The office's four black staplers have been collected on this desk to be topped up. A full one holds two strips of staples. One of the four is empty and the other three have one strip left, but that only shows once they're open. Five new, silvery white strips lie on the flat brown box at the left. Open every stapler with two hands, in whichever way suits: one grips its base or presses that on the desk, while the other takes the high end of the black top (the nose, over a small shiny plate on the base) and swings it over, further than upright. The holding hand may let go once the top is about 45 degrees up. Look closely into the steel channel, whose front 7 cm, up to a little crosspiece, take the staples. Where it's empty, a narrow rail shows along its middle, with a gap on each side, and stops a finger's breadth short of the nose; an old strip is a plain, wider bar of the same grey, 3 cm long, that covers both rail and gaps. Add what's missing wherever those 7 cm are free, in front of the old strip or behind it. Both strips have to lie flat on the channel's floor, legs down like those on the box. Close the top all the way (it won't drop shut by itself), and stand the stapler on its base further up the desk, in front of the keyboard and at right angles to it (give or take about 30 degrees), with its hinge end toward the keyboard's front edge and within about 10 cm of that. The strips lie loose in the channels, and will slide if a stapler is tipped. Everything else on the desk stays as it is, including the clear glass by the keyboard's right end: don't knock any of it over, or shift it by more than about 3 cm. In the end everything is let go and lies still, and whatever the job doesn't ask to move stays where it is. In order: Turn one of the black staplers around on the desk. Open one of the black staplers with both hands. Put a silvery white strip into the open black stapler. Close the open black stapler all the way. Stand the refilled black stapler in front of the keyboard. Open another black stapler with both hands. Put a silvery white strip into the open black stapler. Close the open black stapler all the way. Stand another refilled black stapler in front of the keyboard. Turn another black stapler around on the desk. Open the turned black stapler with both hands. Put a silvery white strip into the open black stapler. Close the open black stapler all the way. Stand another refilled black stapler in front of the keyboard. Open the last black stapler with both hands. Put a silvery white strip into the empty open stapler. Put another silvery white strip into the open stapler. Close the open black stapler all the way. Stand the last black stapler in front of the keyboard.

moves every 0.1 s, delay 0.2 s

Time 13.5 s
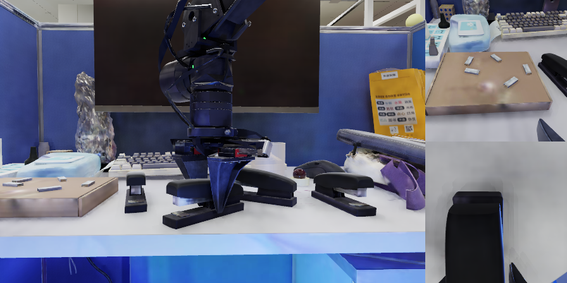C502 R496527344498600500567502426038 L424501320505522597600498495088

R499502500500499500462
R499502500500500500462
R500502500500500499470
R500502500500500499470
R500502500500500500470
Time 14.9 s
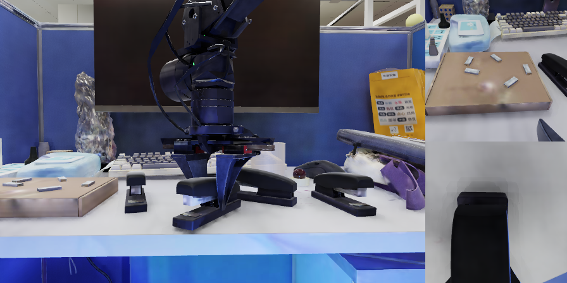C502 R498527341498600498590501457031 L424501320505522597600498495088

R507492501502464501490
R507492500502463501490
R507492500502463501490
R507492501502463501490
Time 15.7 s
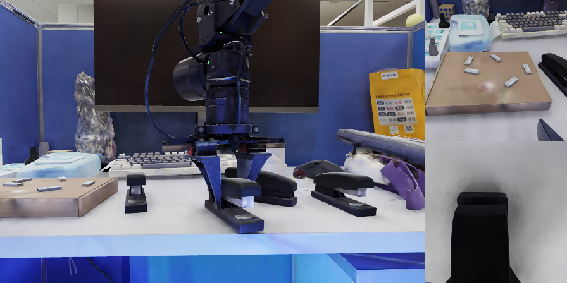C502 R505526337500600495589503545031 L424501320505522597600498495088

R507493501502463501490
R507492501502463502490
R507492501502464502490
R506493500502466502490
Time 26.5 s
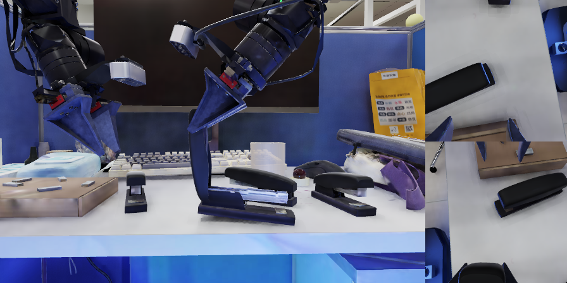C502 R492503341440580506509500600027 L455508353543590495483503401040

R496514499496502477490 L429506514501505522492
R500513499497503481490 L429509514501506522494
R503509499498503487490 L446514511501505516495
R505506501499502491490 L462518507500503509500
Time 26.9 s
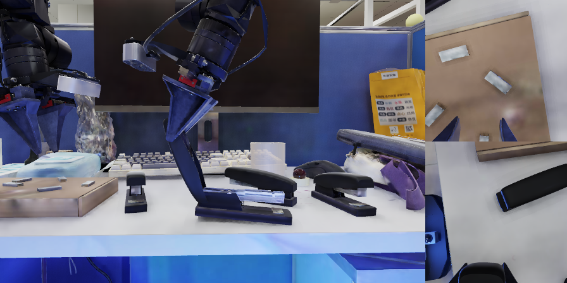C502 R487506340463593503509501600027 L428510360517599498478501403030

R505504500499501495524 L482513504499502504500
R505504500500501496524 L493506501
R505505500500501497515 L499502499
R505504500500501497500
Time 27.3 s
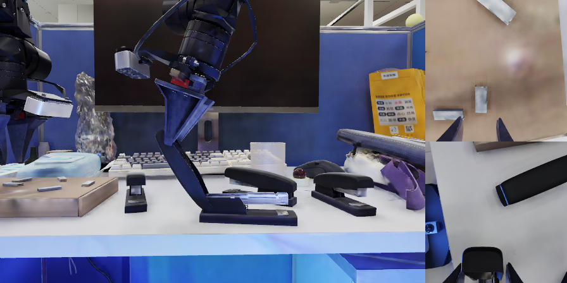C502 R487506341468595502510501599048 L419514362509600498476500403028

R503504500
R502503500
R501502500
R512492498
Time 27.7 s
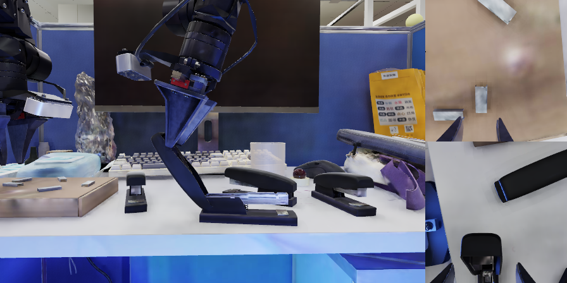C502 R488507341470595503511500599049 L419514362508600498476500403028

R522482496499500501500
R541471494499500503505
R553466494499499505505
R548474494499499505505
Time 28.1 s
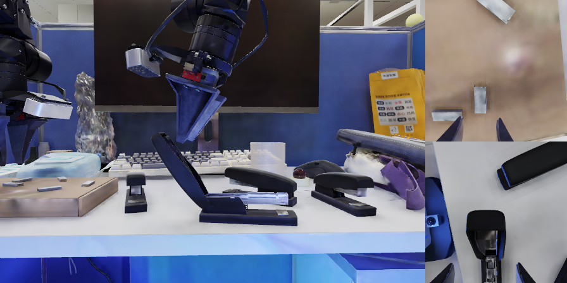C502 R496502339470595502512502599051 L419514362508600497475499403028

R535483493499498504500
R516492494499497503500
R504496496500498502500
R498498498
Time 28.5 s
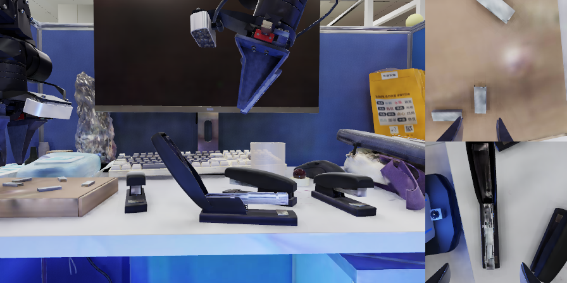C502 R512494338466594501513503599055 L419514362508600497475499403028

R498497499
R498497500
R498497500
R499498500
hold
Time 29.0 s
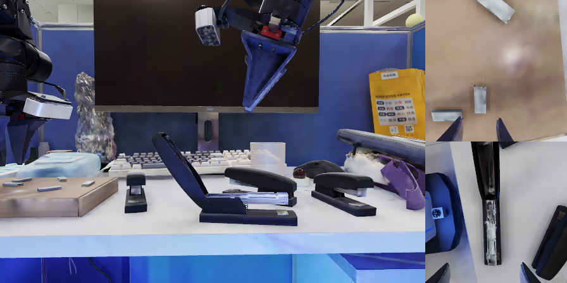C502 R512494338465594501512503599055 L419514362508600497475499403028

hold
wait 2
L500506501501501499494
L500511502501501499494
L501512502
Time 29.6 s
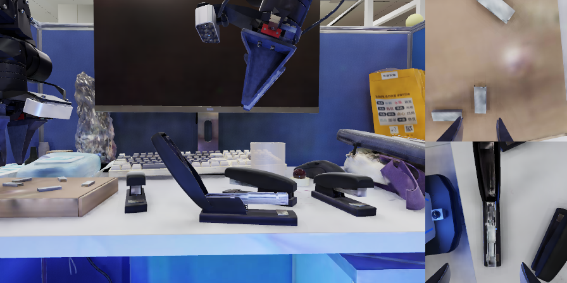C502 R511494338465594501511503599055 L419515362508600497475499403025

L502510502
L502509502
L501508502501500498500
L501508501
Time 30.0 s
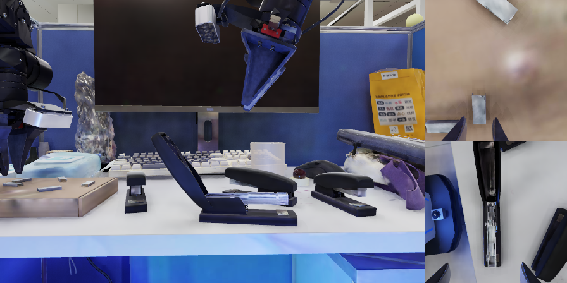C502 R511494338465594501511503599055 L419519362508600497474500403022

L502508501
L502507501
L502504500
L501502500
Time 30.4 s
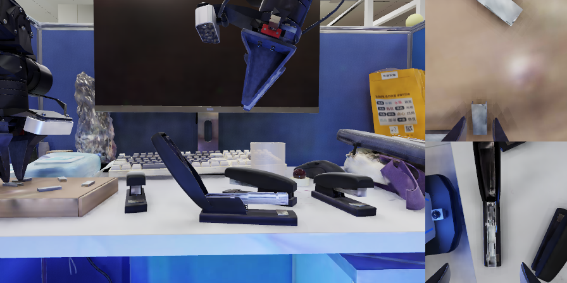C502 R511494338465594501511503599055 L419521362509600498474500404022

hold
hold
hold
hold
hold
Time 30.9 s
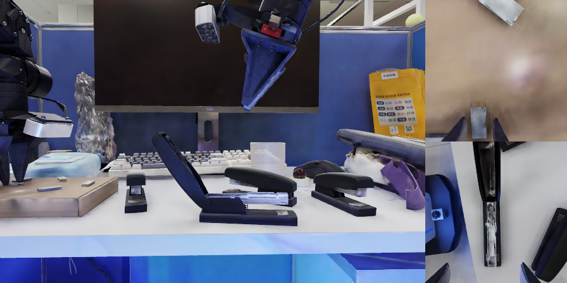C502 R511494338465594501511503599055 L419522362509600498474500404022

hold
hold
R510502499500499501500 L501500500500500500478
R521504498500499503500 L500500500500500500478
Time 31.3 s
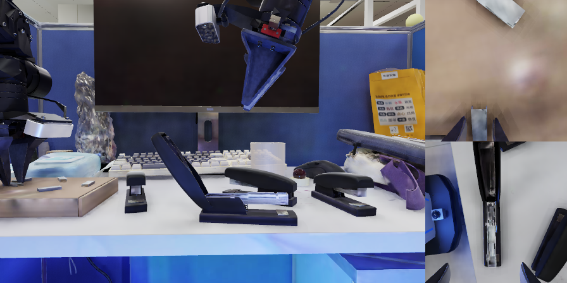C502 R511494338465594501511503599055 L419522362510599498474501403022

R536507498501500505500 L500500500500500500491
R543509497501499506500 L500500500500500500492
R546509497502498507500 L500493500500500500492
R546510496502498507500 L501485500
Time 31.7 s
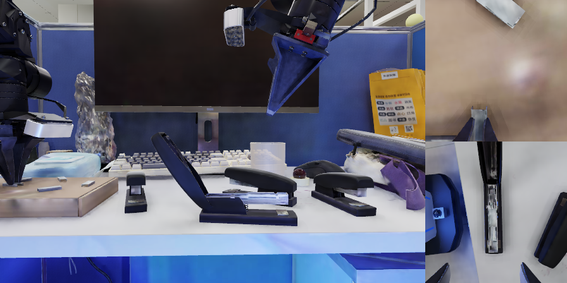C502 R524497336460591501512504599055 L419522362510599498474501403010

R546510495502497507500 L509477495
R545510495501497507500 L517473489
R545510495501497507500 L535474480500498500492
R546510493501497507500 L548478473501496500492
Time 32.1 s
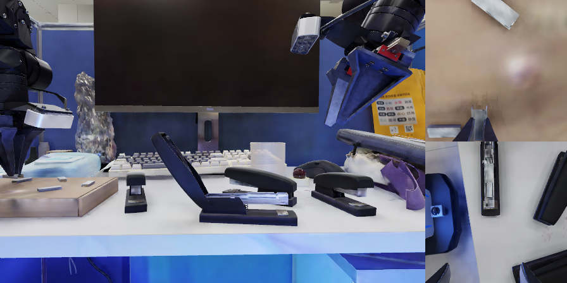C502 R543501335451587502511503599055 L422516361510599498473501404010

R536508493500497506500 L555485469501496500492
R526507493500497505500 L554489470502495500492
R512505494499497504500 L553492471503494500492
R503503496498498502500 L552493472503494501492
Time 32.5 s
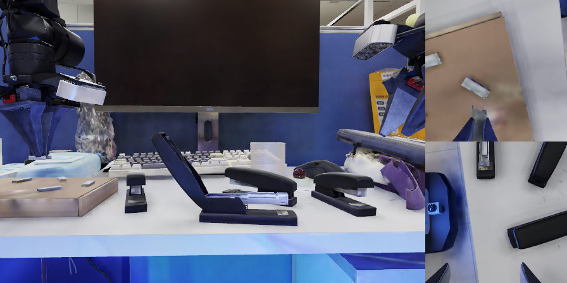C502 R558503334445584504509501600055 L442509349510599499475502403010

R498502497 L553493474503494501492
R498501498 L553494474502493501492
R499501498 L555494476502493501492
R499501498 L555495478503493501492
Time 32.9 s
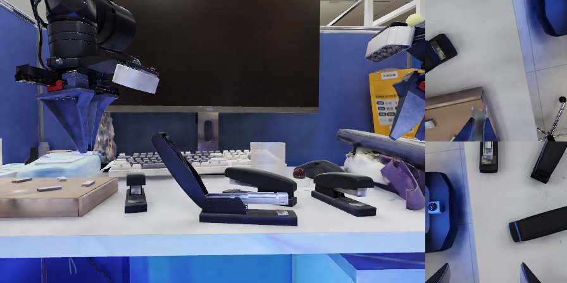C502 R559504333444583503508501600055 L464507337510599502478504403010

L558495483503493500492
L558497488503493500492
L558502499503493501492
L558506508502494501492
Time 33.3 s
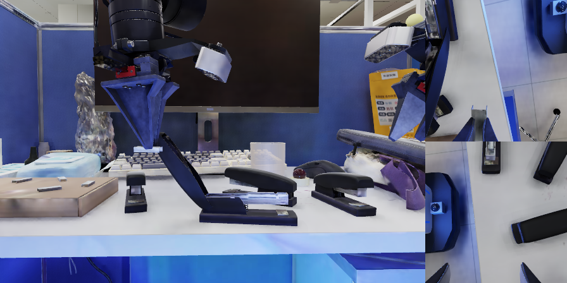C502 R559504333444583502508503600055 L487505329511599505482507402010

L547517525502495502492
L536525537502495502492
L520525536502496502492
L509520531
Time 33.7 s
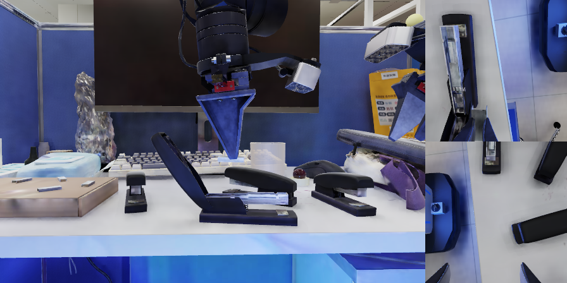C502 R559504333444583502508503600055 L508511336510599507486508401010

L502508518
L500501507
L500498501
L501499501
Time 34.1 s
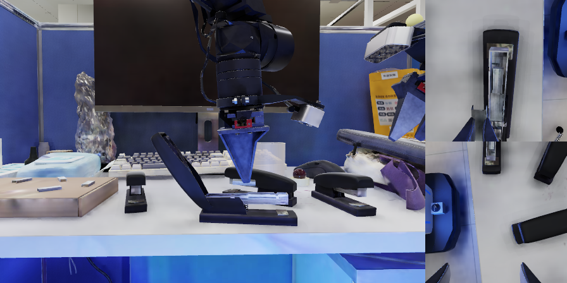C502 R559504333444583502508503600055 L510517344509599507490508401010

L500499501
hold
hold
hold
hold
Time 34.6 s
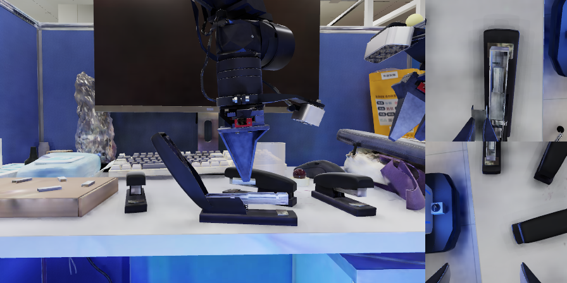C502 R559504333444583502508503600055 L510517344508599508489509401010

L510502497500501499492
L517504494
L519506492
L514506492
